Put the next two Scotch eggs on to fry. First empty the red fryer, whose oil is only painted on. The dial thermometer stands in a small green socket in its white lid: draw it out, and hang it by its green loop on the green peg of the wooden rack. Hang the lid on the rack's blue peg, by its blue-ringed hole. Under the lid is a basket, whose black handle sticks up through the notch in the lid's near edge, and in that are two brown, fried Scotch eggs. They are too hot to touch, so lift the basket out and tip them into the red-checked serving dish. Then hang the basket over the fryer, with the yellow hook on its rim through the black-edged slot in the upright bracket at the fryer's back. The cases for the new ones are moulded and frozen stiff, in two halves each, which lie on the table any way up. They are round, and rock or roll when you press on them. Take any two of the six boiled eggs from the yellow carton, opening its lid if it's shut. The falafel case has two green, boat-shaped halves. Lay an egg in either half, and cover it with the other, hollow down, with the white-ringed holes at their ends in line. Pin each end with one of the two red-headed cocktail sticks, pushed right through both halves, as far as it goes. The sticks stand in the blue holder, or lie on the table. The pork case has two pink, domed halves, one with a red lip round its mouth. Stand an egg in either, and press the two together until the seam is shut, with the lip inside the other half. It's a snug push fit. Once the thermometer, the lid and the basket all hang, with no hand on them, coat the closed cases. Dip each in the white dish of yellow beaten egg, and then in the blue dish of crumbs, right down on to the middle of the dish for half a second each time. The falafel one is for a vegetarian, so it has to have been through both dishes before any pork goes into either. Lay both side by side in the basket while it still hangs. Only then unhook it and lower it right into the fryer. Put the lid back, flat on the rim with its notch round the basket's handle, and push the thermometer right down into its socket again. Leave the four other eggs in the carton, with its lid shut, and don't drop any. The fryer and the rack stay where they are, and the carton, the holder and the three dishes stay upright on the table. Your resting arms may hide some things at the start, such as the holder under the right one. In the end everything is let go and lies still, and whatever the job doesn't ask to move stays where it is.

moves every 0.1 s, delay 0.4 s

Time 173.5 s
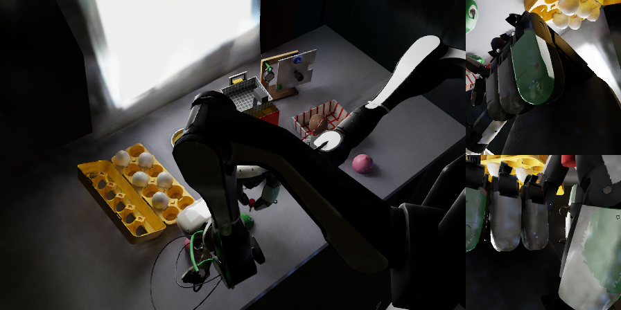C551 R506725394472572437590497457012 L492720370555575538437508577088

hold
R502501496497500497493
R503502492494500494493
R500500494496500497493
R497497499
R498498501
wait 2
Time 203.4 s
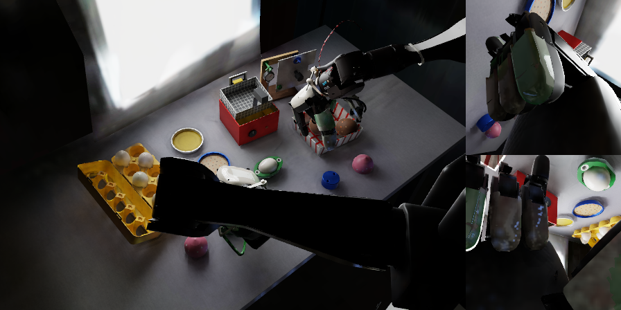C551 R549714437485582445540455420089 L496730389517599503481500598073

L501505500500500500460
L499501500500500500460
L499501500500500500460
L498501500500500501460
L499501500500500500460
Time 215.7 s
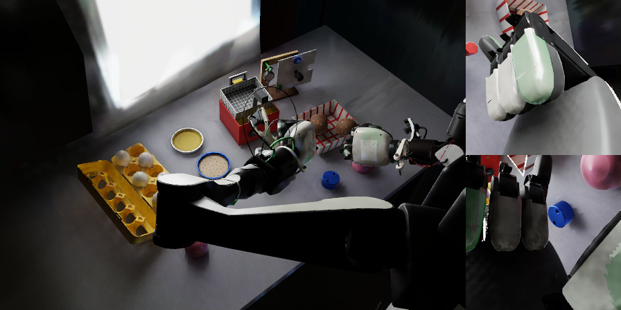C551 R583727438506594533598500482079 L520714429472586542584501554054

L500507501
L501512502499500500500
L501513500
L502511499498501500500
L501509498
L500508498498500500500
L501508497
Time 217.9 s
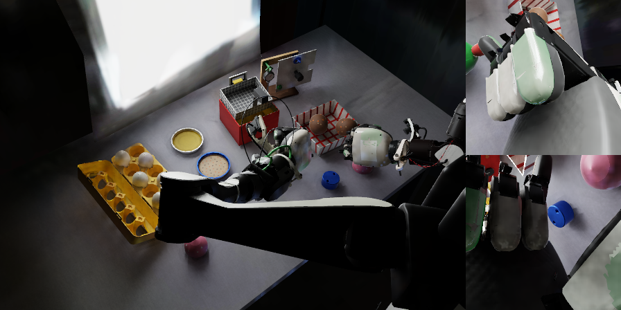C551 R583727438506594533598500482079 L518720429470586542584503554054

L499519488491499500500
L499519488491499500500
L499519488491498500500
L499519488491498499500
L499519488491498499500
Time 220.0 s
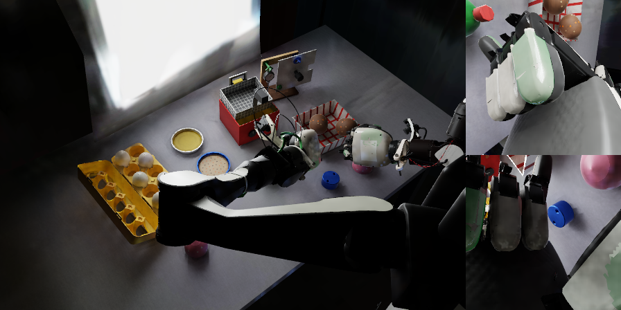C551 R583727438506594533598500482079 L523723419467594502576525560054

L493465518515473497500
L496470520516473494505
L497475520516474492505
L499486519514474489506
L500495517512473488506
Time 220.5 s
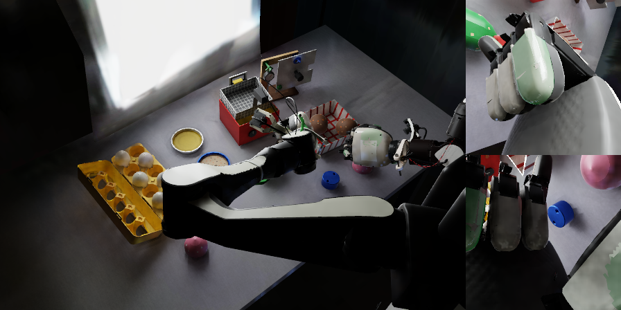C551 R583727438506594533598500482079 L518711422466594494541520589054

L499510512506471489508
L501523508502470489508
L505530504499470490510
L508533500498470491509
L510527499499475494509
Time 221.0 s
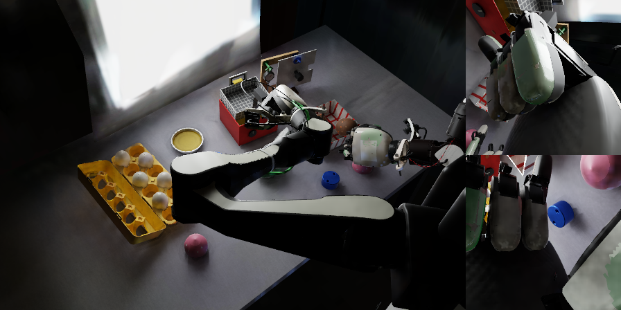C551 R583727438506594533598500482079 L516706430486599504494495600056

L510519499500482497508
L508510500500491499507
L505503500500498500505
L502501501500500500505
L501500500500500500505
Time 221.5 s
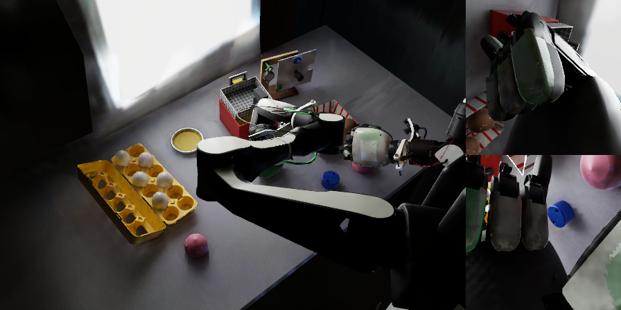C551 R583727438506594533598500482079 L517719429500600500449500586062

L501500500500500500505
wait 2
L502512500
L502525500
L500530498
L499529497
L500516500500500500460
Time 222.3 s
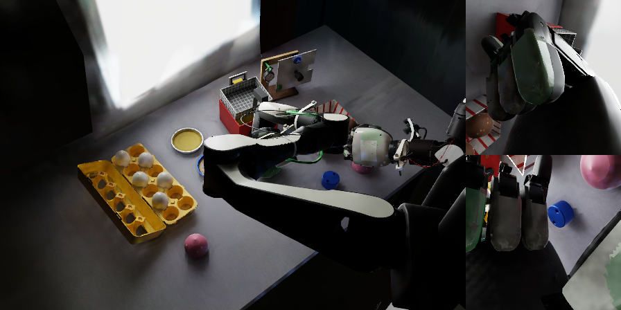C551 R583727438506594533598500482079 L518720430499600501447499585063

L500506501500500501460
L501500501500500500460
L501499501500500500460
L501499501500500500460
L501499501501500500460
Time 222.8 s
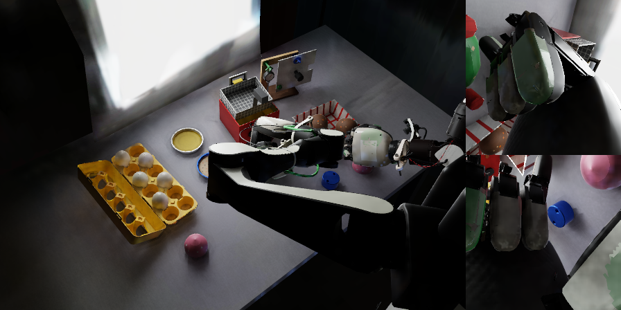C551 R583727438506594533598500482079 L518731428499600499447500585049

L500488501
L499478500
L499474502
L497476502
L497486500
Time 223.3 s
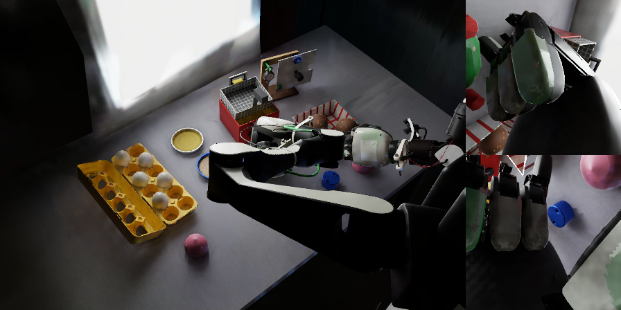C551 R583727438506594533598500482079 L518731428500600499447501585048

L499494500
hold
hold
hold
hold
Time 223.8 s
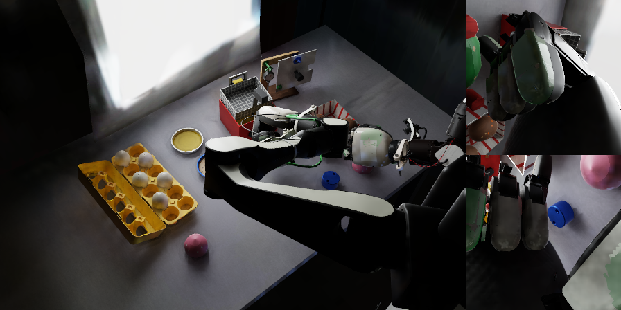C551 R583727438506594533598500482079 L518723429500600500447500585048

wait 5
L487494496499502500490
L474488492499505500490
L455486495499506501490
L443487499499507501490
L438496514498506500490
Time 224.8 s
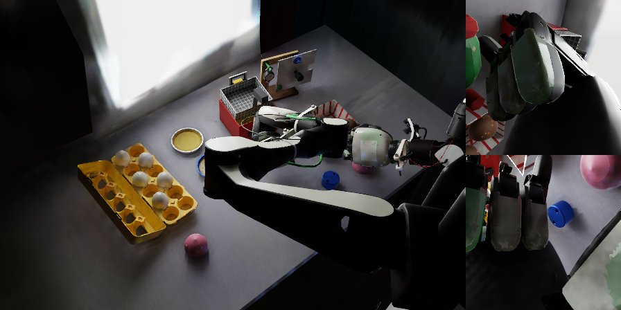C551 R583727438506594533598500482079 L518722429500600499449501586048

L436504527498503500490
L440510537499502500490
L446511540500503500490
L447509538500503499490
L446507536501503499490
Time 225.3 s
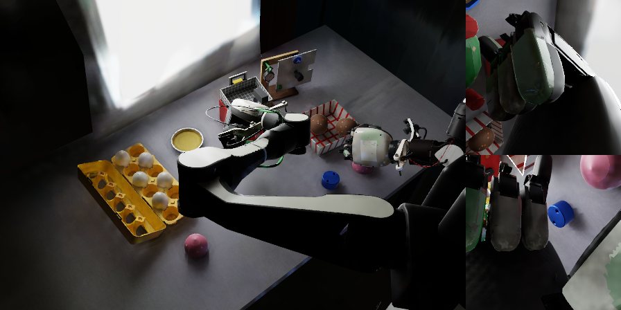C551 R583727438506594533598500482079 L495718432499600496460504592048

L450506530502503500490
L453505524502502500490
L472515514
L488525506
L500526500
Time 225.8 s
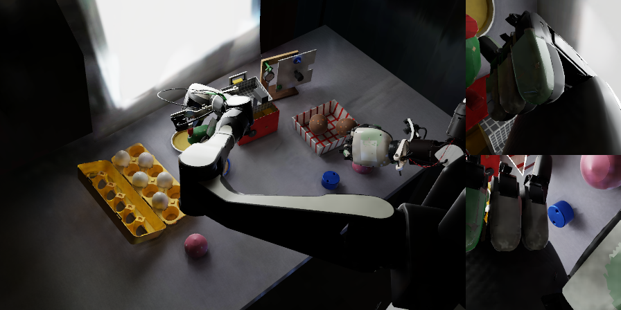C551 R583727438506594533598500482079 L469722449498600497466503594048

L507520500
L507512501
L505509500
L503508499
L503507498
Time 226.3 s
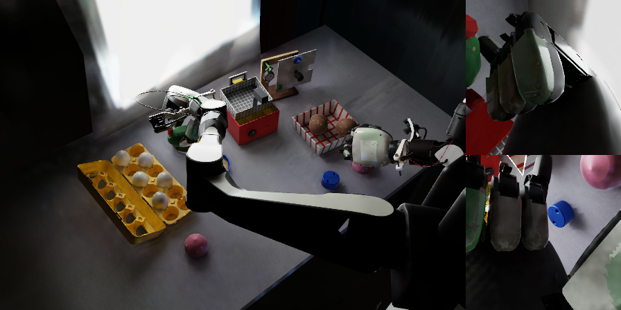C551 R583727438506594533598500482079 L461729452498600498466501594048

L503507498
L503507498
L503507498
L503507498
L504507498
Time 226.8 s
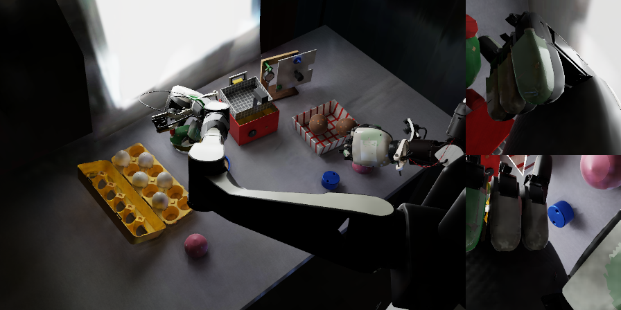C551 R583727438506594533598500482079 L461729453497600499467500594048

L504506498
L504506498
L504506498
L504506498
L504506498
L502492497499501498490
L501477496499502498490
L505479494499515499490
L506484493500527501490
L508492486499532501490
L511497481499533501490
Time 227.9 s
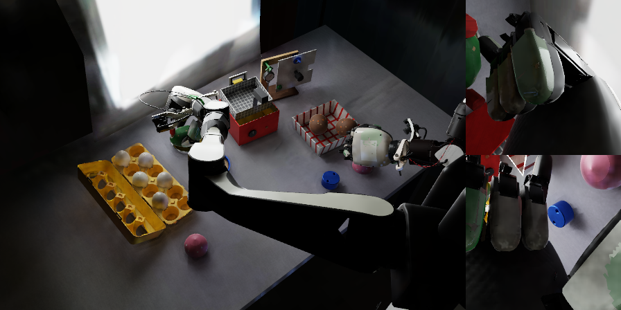C551 R583727438506594533598500482079 L463729452500600496468504595048

L516496477501533499490
L520494473501534500490
L523491468502534499490
L524489464502534498490
L518501472501524498490
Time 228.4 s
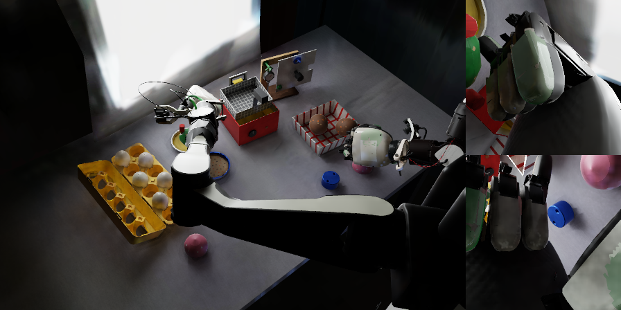C551 R583727438506594533598500482079 L470725447494600496522505597048

L510514482501514499490
L505519490500505499490
L502517495
L502511499
L502508500
